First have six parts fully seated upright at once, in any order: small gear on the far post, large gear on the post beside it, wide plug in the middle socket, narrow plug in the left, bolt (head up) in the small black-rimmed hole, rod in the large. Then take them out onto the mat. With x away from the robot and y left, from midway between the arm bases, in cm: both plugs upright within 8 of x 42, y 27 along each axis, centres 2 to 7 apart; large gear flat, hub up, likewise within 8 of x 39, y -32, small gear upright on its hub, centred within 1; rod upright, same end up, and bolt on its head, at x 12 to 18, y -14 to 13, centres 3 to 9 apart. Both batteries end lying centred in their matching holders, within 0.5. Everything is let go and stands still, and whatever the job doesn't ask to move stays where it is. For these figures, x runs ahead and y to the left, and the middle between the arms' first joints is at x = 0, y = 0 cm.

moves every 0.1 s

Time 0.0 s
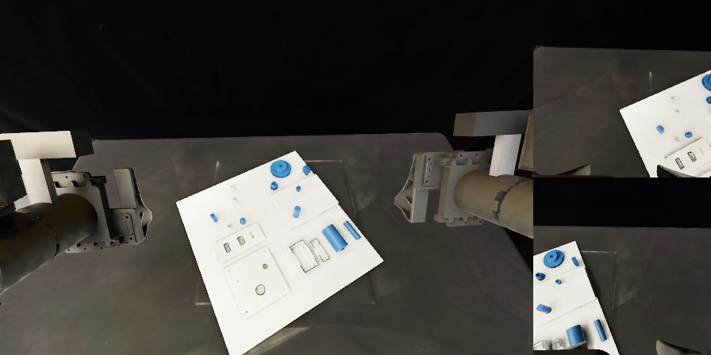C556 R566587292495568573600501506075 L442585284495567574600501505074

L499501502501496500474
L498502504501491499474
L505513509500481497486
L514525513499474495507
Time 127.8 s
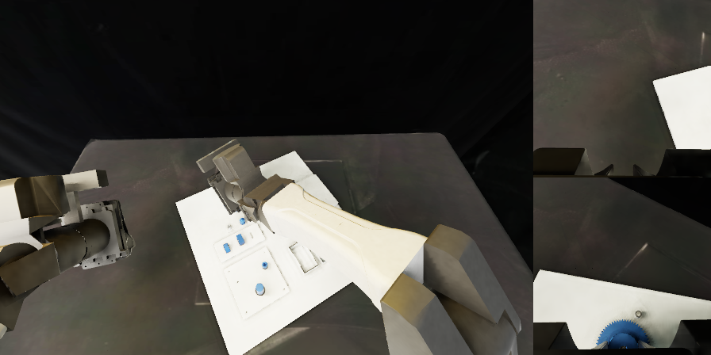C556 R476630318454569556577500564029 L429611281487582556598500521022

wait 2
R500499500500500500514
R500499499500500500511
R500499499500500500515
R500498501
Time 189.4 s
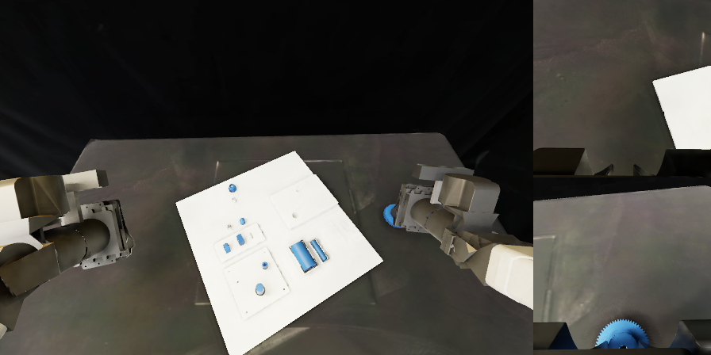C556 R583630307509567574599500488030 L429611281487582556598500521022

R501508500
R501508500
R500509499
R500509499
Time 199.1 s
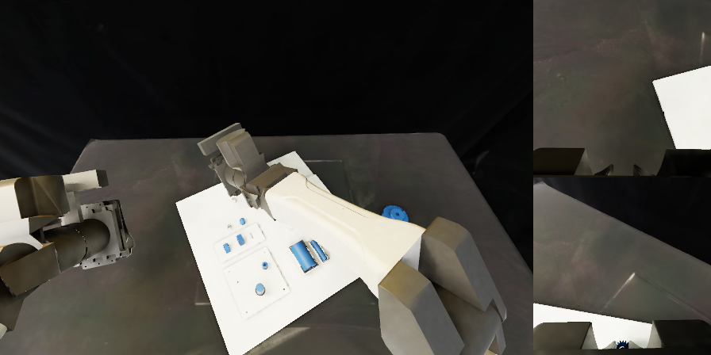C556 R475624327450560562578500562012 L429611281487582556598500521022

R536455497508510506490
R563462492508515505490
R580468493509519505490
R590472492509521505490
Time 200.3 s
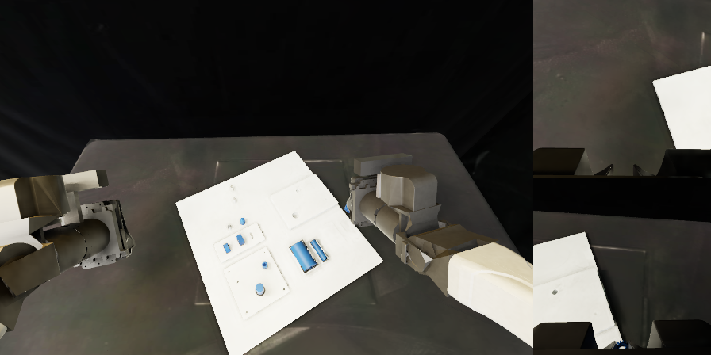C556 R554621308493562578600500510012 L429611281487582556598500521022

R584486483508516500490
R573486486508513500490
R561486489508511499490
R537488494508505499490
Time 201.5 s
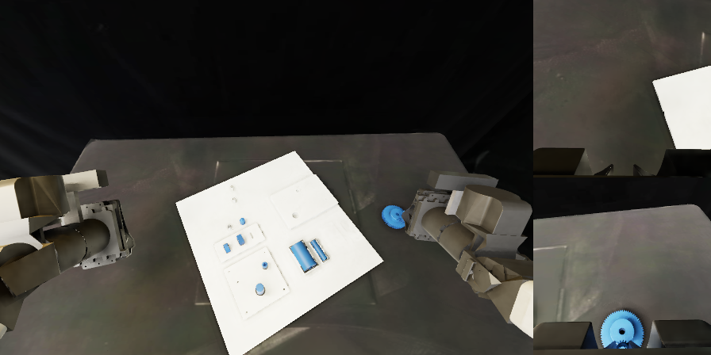C556 R582623301510559580599500488012 L429611281487582556598500521022

R502493502505499499490
R501493502505499499490
R501493501504499499490
R501492501504499499490
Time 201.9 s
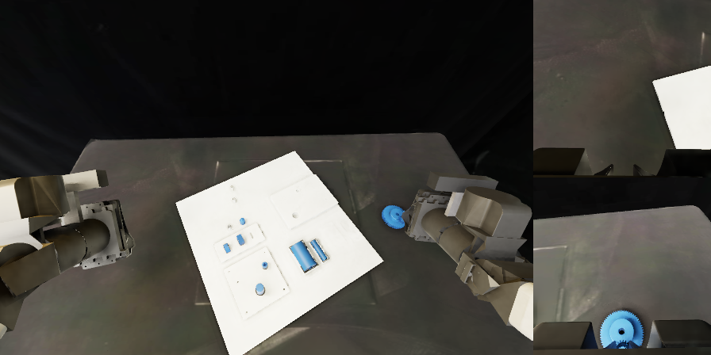C556 R582623301510558581599500488012 L429611281487582556598500521022

R501492502504499499490
R501493502503500499490
R500497501
hold
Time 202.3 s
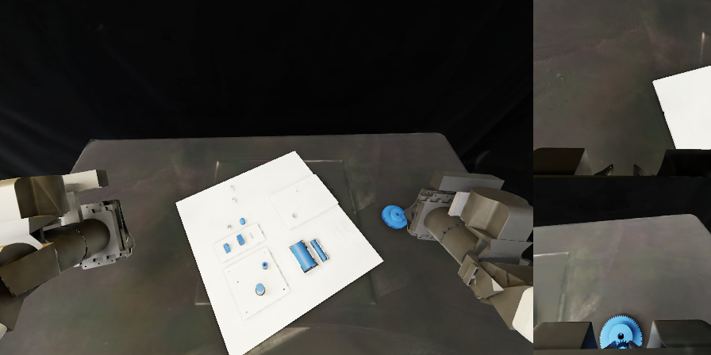C556 R582621302510555583599500489012 L429611281487582556598500521022

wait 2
R500501504
R500501508501500500490
R500505515
R500509522
R500510519
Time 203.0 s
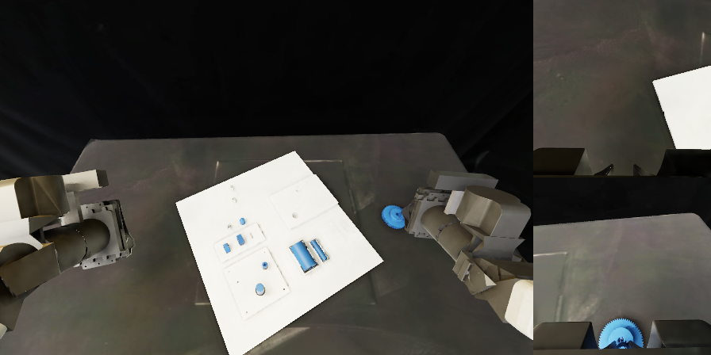C556 R583624304510556582599500489012 L429611281487582556598500521022

R500504516
R500499513
R500499513
R500504510501500500490
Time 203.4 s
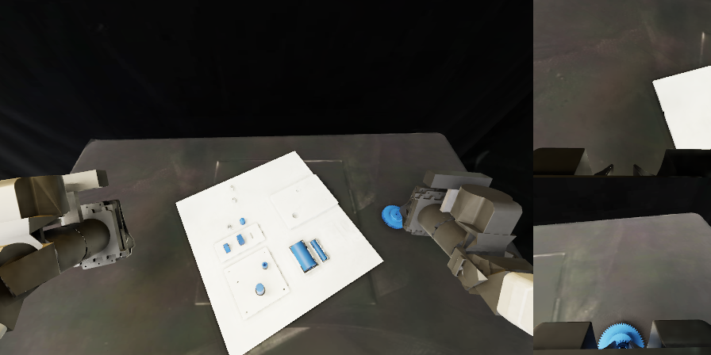C556 R583625306510555583599500489012 L429611281487582556598500521022

R500508507
R500508505
R500507504498500500490
R499507503
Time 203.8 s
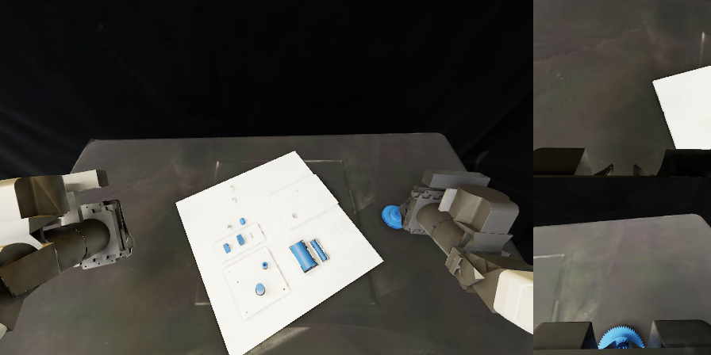C556 R583625307510554583599500489012 L429611281487582556598500521022

R499507502
R499507502
R500506502
R500506502
R500505502
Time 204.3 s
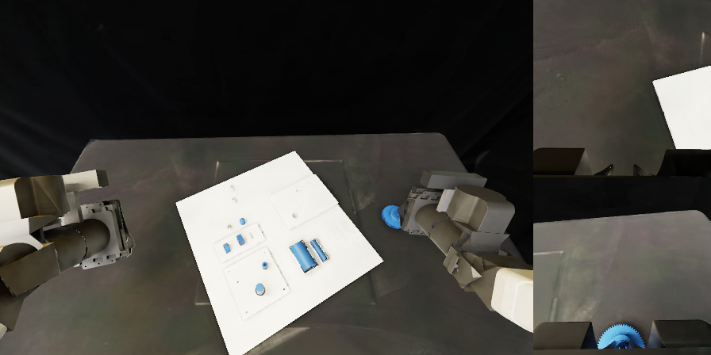C556 R583626307510555583599500489012 L429611281487582556598500521022

R500501502
hold
hold
hold
hold
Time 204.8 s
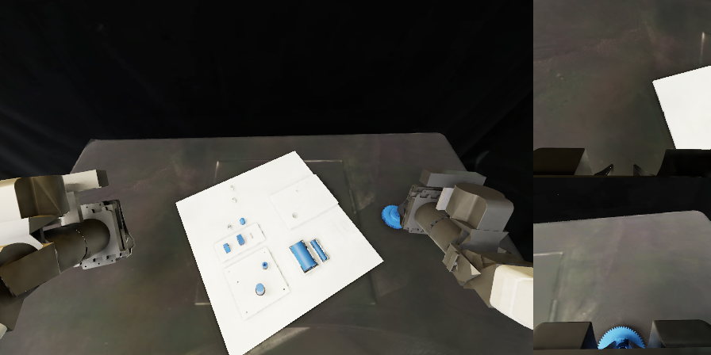C556 R583626307510556583599500489012 L429611281487582556598500521022

hold
R499500500500500500514
R500499500500500500513
R500499500500500500516
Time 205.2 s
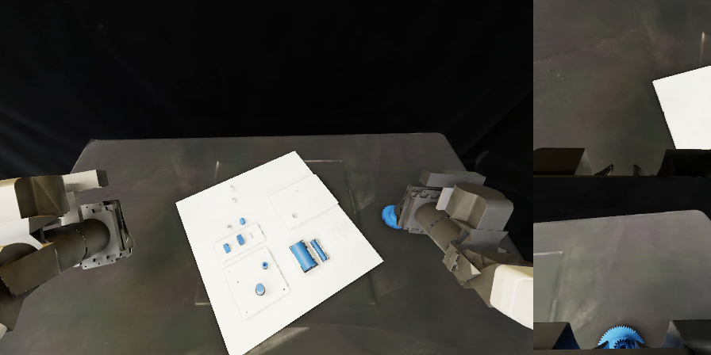C556 R583627307510556582599500489026 L429611281487582556598500521022

hold
hold
R500498501
R500498501
R500498501
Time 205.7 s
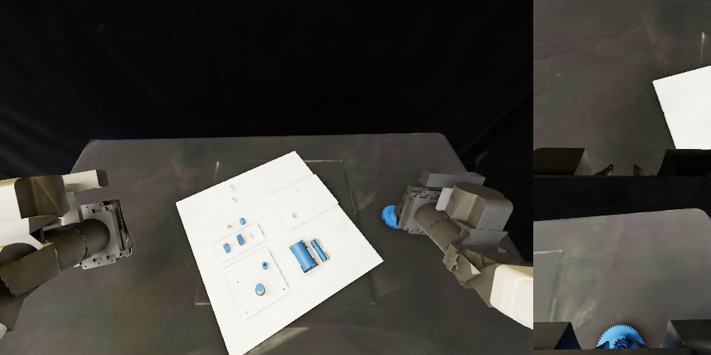C556 R583627307510557582599500489026 L429611281487582556598500521022

R500498499500500500500 L502501499499497500525
R499499497498500500500 L504502498499494499525
R499491496 L519504495497488498514
R499483495497500500500 L535507493496483498500
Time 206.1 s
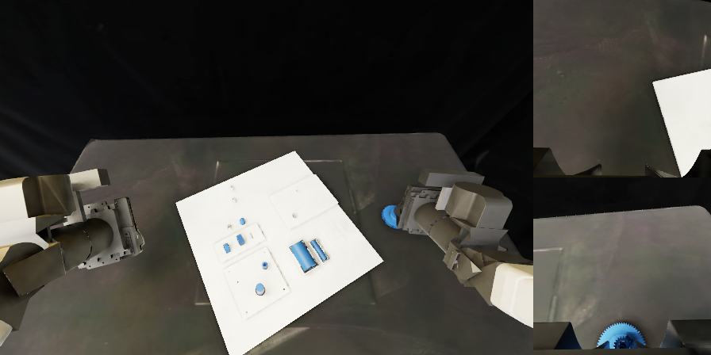C556 R583627306509558581599500489026 L433612282485582556596499526048

R499472497 L559510491494480497500
R500463500501500500500 L571513488493477496500
R500468501503500500500 L577515488492477497500
R500477500503500500500 L577513491493477498500
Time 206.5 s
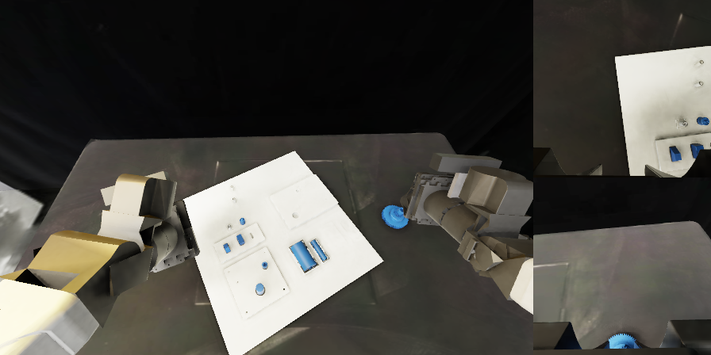C556 R583617309509556582599500489026 L459616279483586547593499536047

R500491497 L566508496495481499500
R500497496 L555505499497484499500
R500496497 L533502500498489500500
R501495498 L516501502499493501500
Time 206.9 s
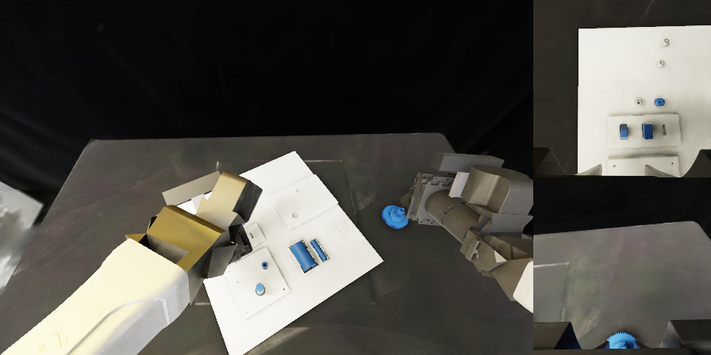C556 R583617308509557582599500489026 L479618279481588543590498544047

R501494498 L503500501499496502500
R501494499 L499500501500497502500
R501494499 L498500501500498502500
R500497500 L498500501
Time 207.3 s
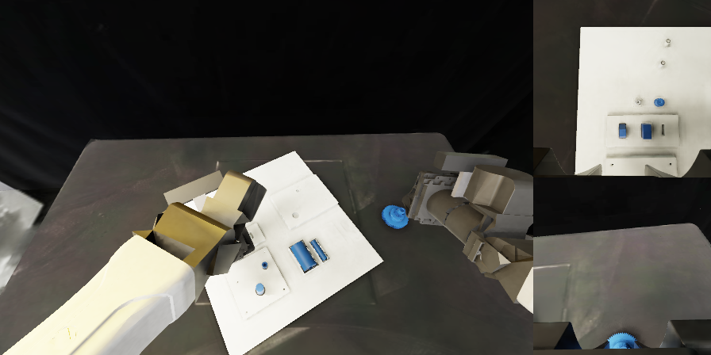C556 R583615308509556582599500489026 L479618279480588542589499546047

hold
hold
hold
hold
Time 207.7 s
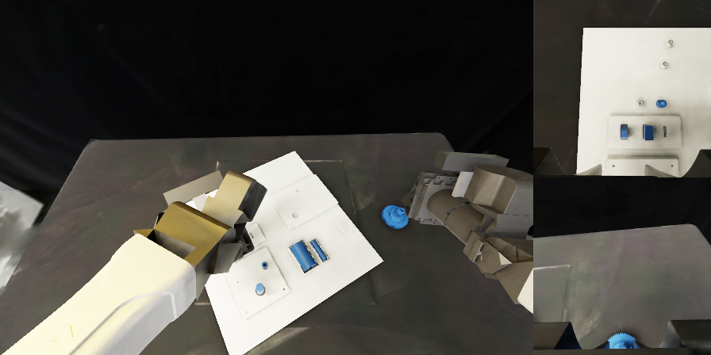C556 R583615308509556582599500489026 L479618279478588542588500547047

hold
hold
hold
L502502505501501499500
L502505510502501498500
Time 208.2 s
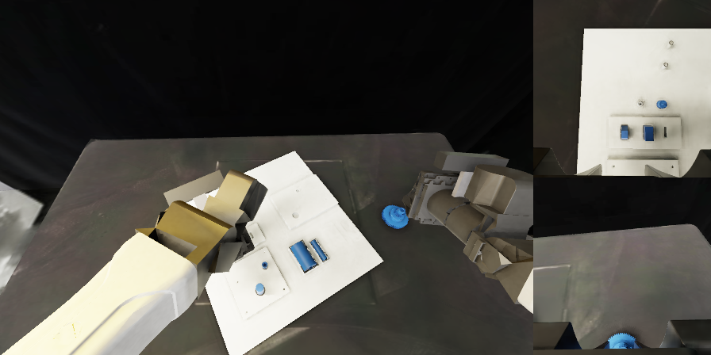C556 R583615308509556582599500489026 L479618279478588541588500547047

L499515518503501498500
L496524525503501498500
L493529523
L490530516500501499500
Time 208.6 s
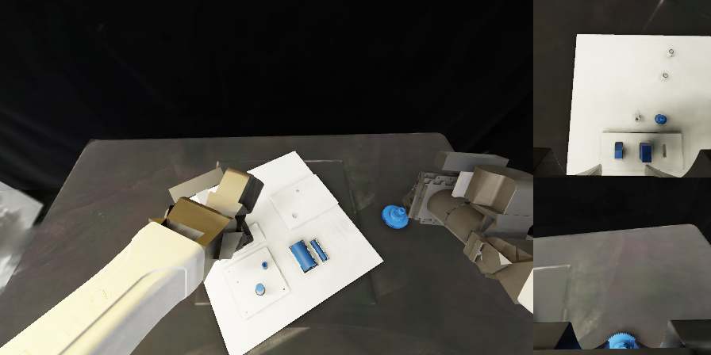C556 R583615308509556582599500489026 L477624285477587543588500548047

L494525507
L498519503500501499500
L500516501
L500516499
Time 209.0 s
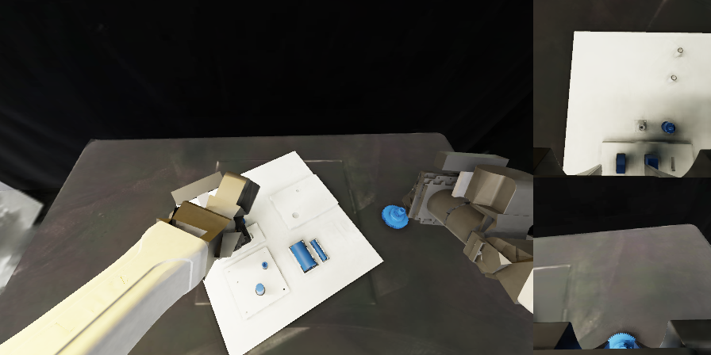C556 R583615308509556582599500489026 L476628287477587543588500548047

L499515498499501499500
L499513497
L499511496
L499509496
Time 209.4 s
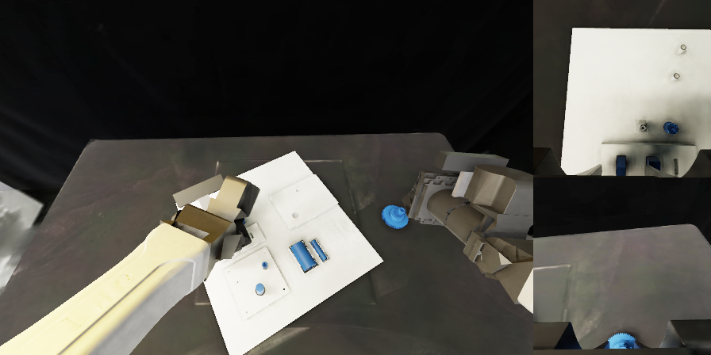C556 R583615308509556582599500489026 L476630286477587543588500548047

L499507497
L499507497
L499507497
L499506497
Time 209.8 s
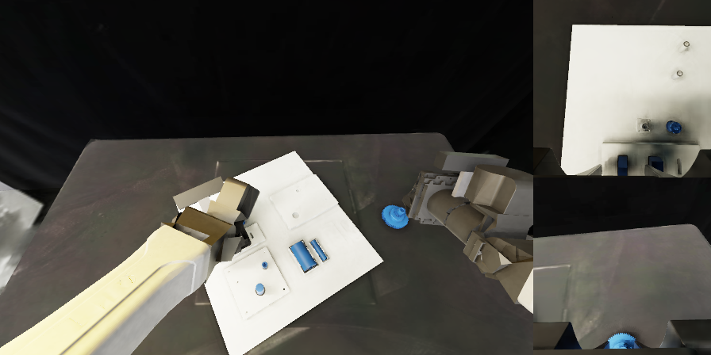C556 R583615308509556582599500489026 L476631286477588542588500548047

L500503499
hold
hold
hold
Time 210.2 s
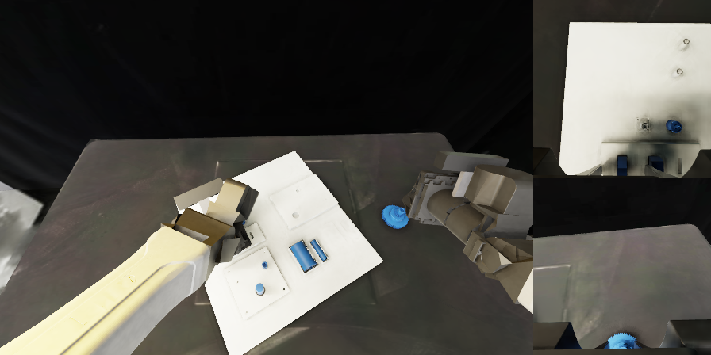C556 R583615308509556582599500489026 L476632286478588542588499547047

hold
hold
L499500499499500500460
L499500500499500500460
